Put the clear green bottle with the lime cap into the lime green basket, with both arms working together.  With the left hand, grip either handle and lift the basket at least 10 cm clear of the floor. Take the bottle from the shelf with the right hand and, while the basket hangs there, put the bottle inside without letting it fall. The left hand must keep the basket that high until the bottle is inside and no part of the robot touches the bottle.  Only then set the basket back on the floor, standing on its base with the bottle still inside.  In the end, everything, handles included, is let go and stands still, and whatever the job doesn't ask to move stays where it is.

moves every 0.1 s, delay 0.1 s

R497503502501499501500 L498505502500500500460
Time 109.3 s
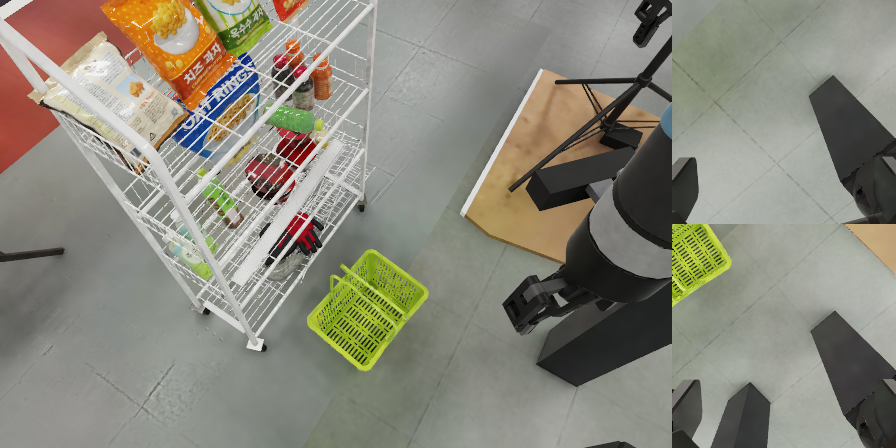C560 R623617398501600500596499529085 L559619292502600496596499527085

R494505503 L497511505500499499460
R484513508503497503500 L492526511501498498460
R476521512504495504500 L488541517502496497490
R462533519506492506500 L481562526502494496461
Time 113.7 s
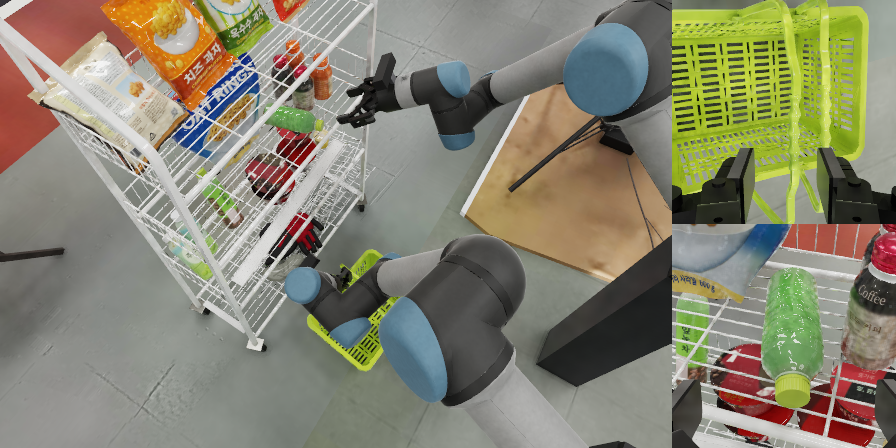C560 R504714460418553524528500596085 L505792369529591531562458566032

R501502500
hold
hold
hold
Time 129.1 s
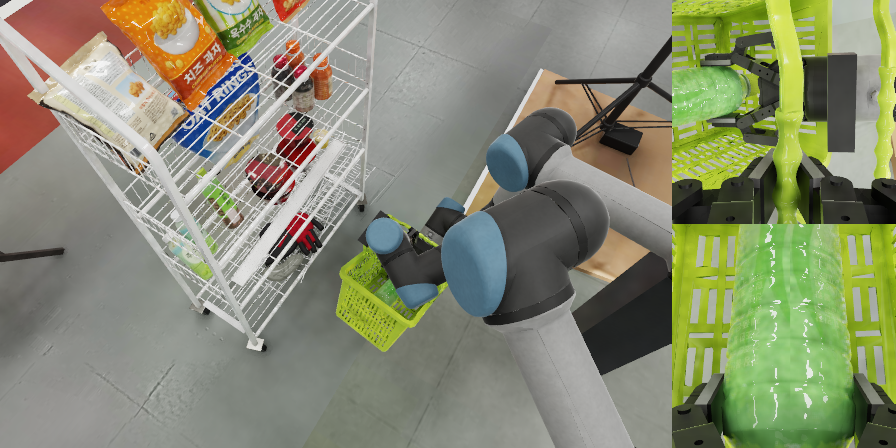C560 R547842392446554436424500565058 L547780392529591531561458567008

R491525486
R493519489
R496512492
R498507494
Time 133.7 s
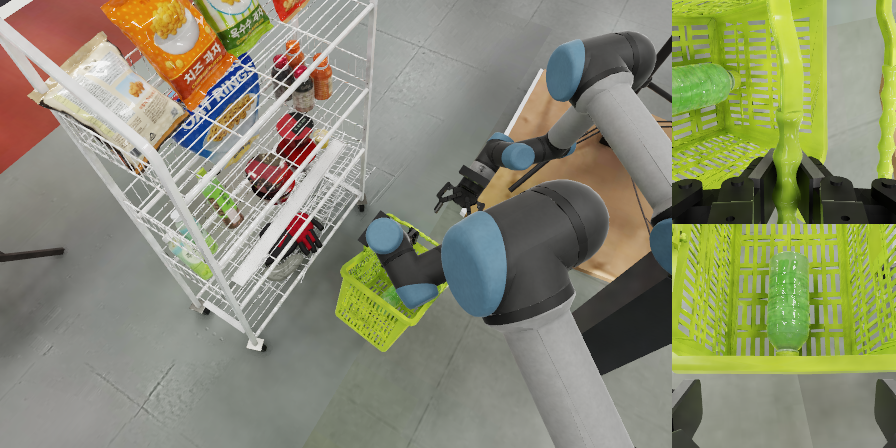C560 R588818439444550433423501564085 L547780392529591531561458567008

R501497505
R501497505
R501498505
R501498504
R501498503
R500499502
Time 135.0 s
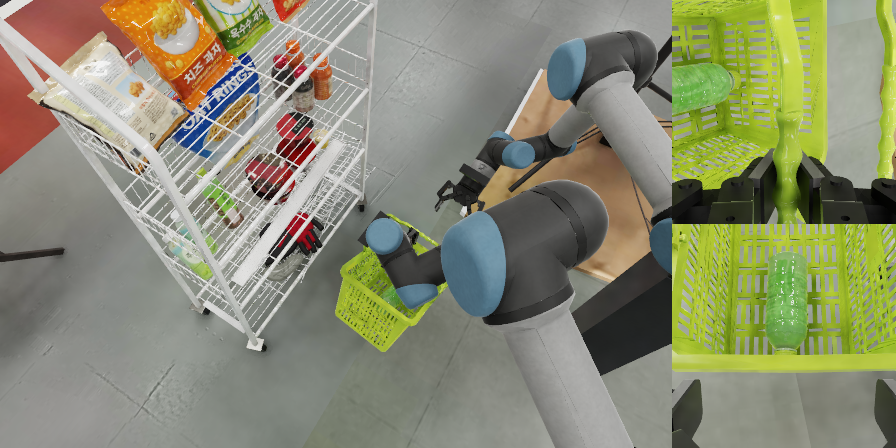C560 R588818440444550434423500564085 L547780392529591531561458567008

L500552500
L500565500
L500570500
L500571499
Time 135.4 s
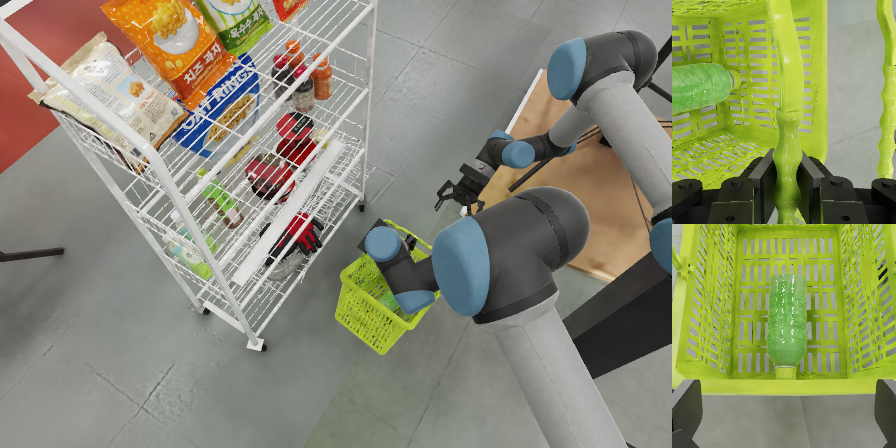C560 R588818440444550434423500564085 L547793392529591531561458567008

L500563499
L500555498
L495545492
L490537486
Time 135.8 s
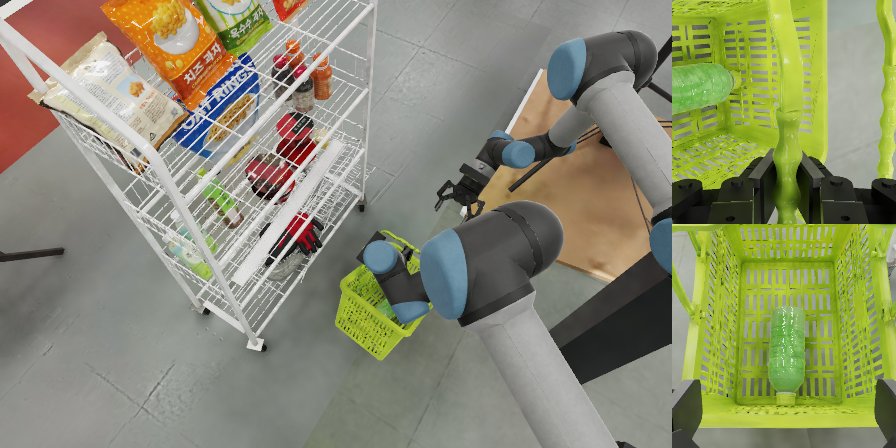C560 R588818440444550434423500564085 L547806392529591531561458567008

L480531475
L472527466
L466528458
L462530453
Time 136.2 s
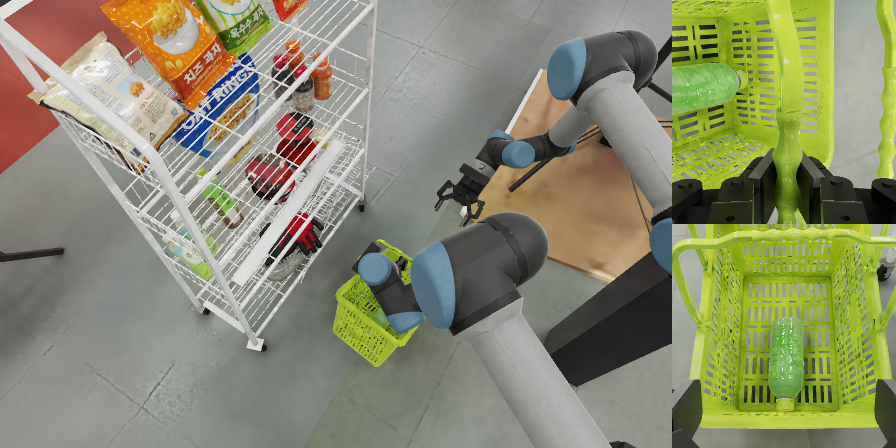C560 R588818440444550434423500564085 L543814387529591531562458566008

L463533453
L465535455
L469534460
L474532465
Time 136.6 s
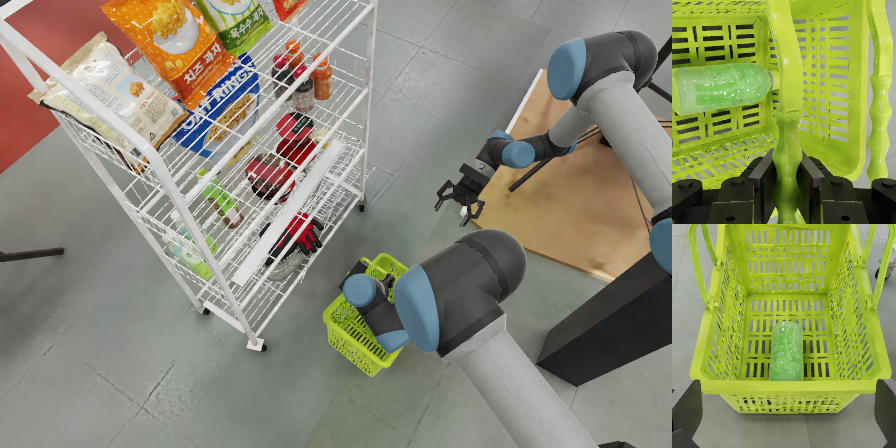C560 R588818440444550434423500564085 L534821377528591531562458566008

L480526473
L485521479
L491514486
L495509490
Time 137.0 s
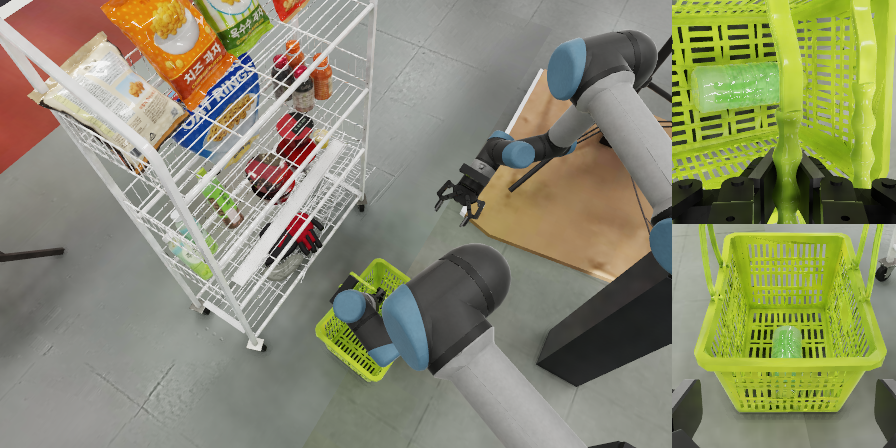C560 R588818440444550434423500564085 L529827370528591532562458566008

L497506493
L499504495
L499504496
L500503496
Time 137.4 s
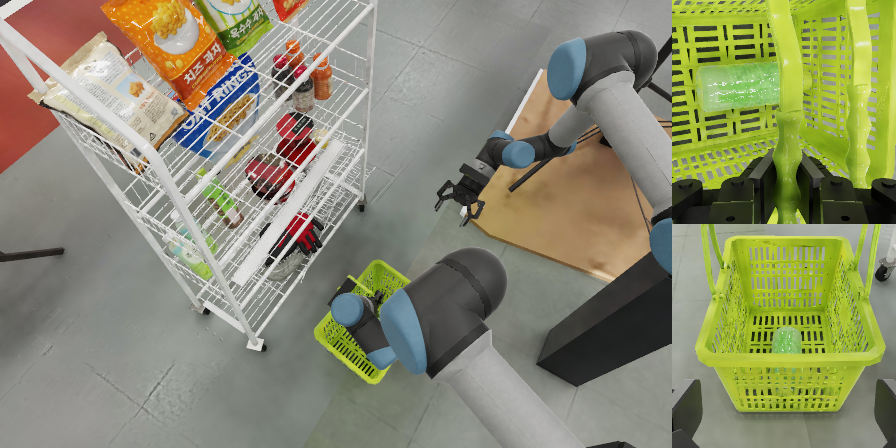C560 R588818440444550434423500564085 L528828370528591532562458566008

L500503496
L500503496
L500503496
L500503496
L500503497
L500502497
L500501498
hold
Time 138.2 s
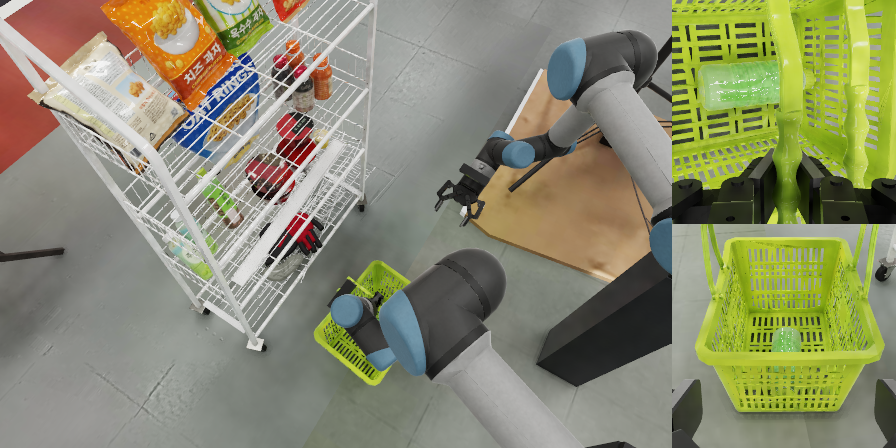C560 R588818440444550434423500564085 L528829369529591531561458566008

hold
L500500500500500500522
L500500500500500500522
L500500499500500500522
L500499499500500500522
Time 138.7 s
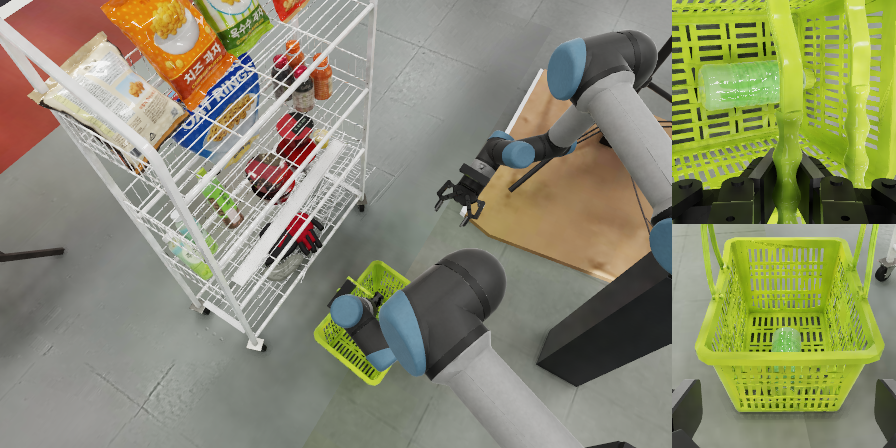C560 R588818440444550434423500564085 L528829369529591531561458566018

L499497499500500500512
L499495498
L496486496
L493477494
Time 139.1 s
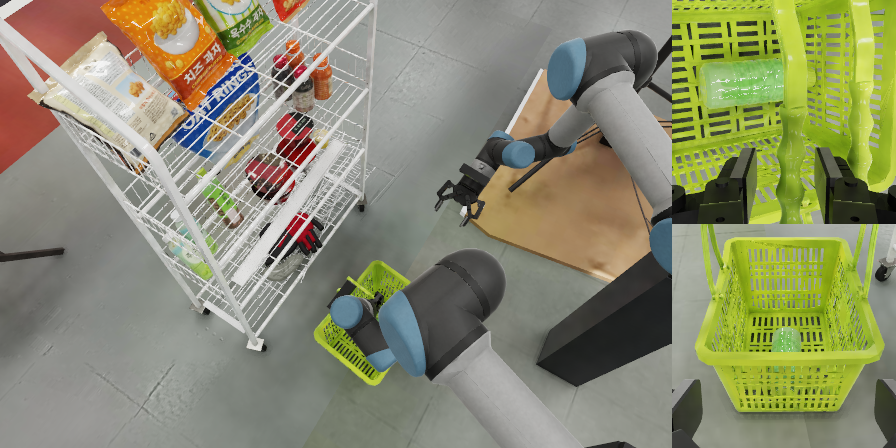C560 R588818440444550434423500564085 L528829368529591531561458567030

L488463490
L484452487
L481441483
L479433481
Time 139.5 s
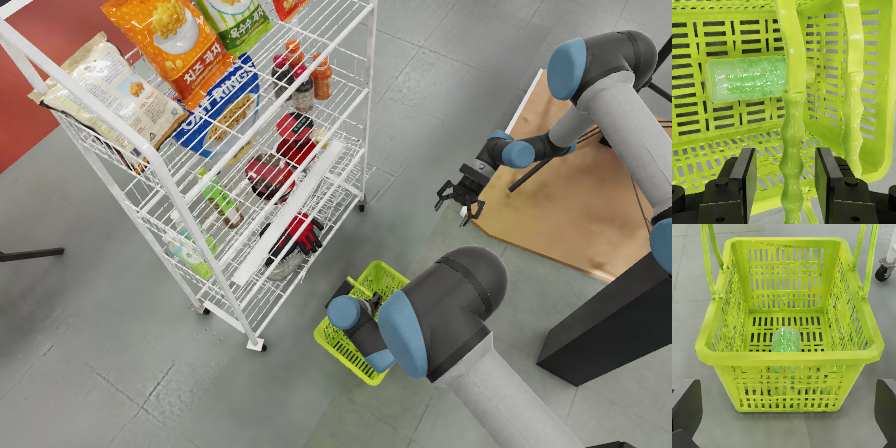C560 R588818440444550434423500564085 L525820365529591531561458567030

L479434481
L481438483
L484450487
L488461490
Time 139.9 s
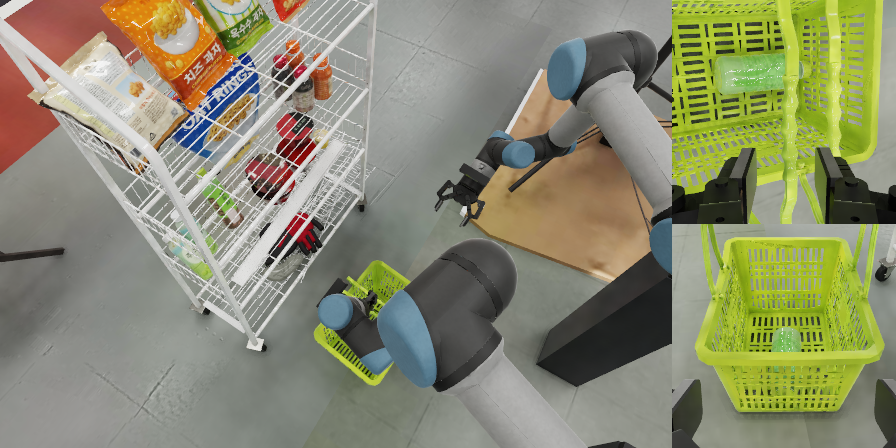C560 R588818440444550434423500564085 L521807361529591531561458567030

L492474494
L495483497
L497489500
L498492501
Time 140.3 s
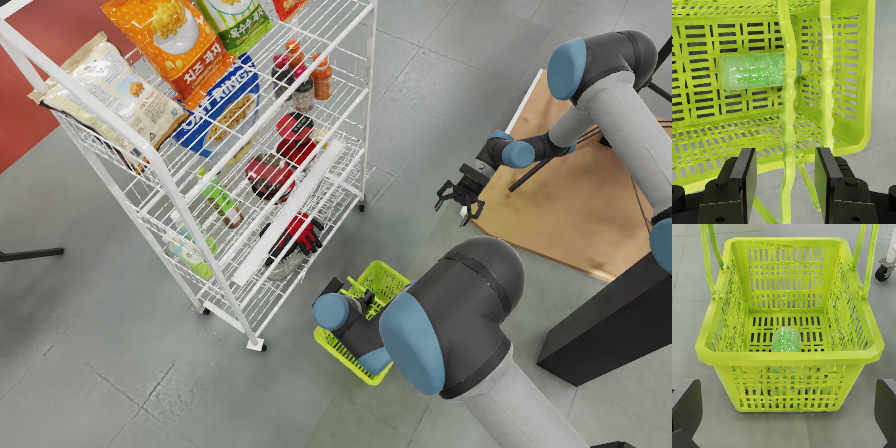C560 R588818440444550434423500564085 L519801358529591531561458567030

L498495502
L499497502
hold
hold
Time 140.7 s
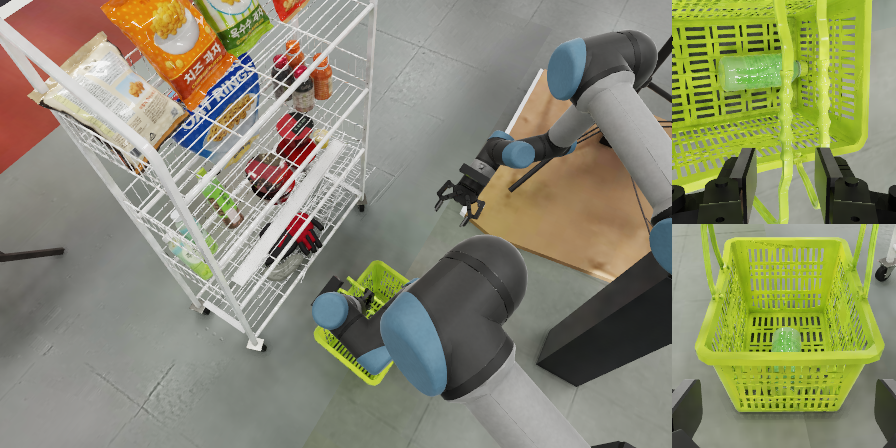C560 R588818440444550434423500564085 L519799359529591531561458567030

hold
hold
hold
hold
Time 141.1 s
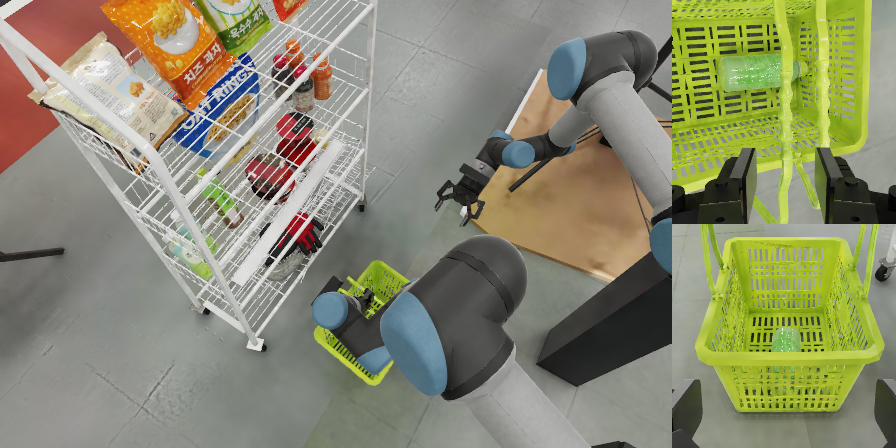C560 R588818440444550434423500564085 L519799359529591531561458567030

hold
hold
hold
hold
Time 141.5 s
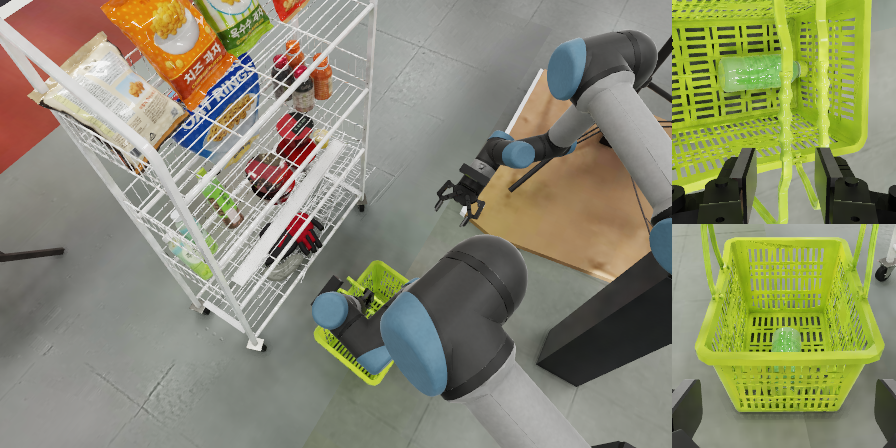C560 R588818440444550434423500564085 L519799359529591531561458567030

hold
hold
hold
hold
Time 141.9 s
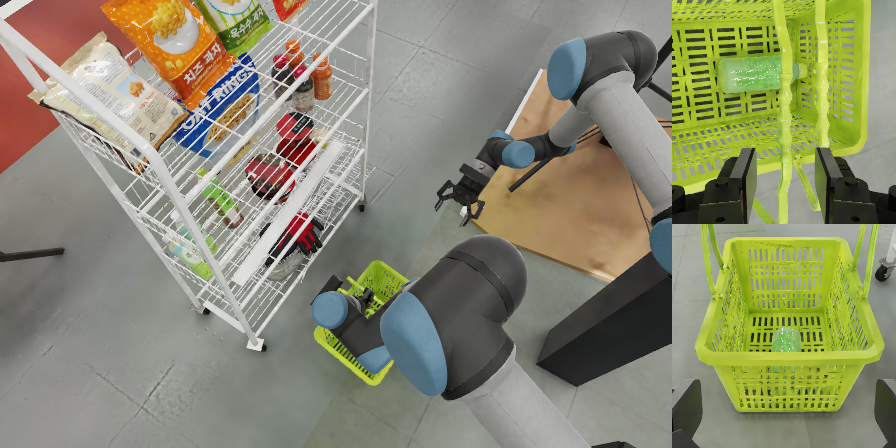C560 R588818440444550434423500564085 L519799359529591531561458566030

done
